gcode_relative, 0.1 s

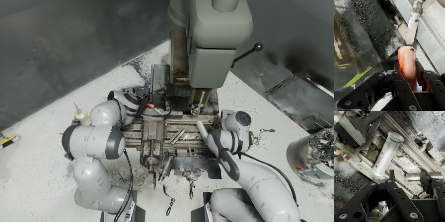R 368 -255 262, 23 9 -97, -68 73 -9, 43. L 615 162 172, 36 -52 -77, -63 47 -62, 26. Camera -86 24 1263, 51 1 -86, 3 -100 1

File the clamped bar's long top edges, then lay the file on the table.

T1 G91 G1 X0.0 Y0.0 Z0.0 A0.0 B0.0 C0.0 S43.5
T2 G91 G1 X-0.1 Y-13.8 Z-0.4 A0.3 B-0.1 C0.0 S0.2
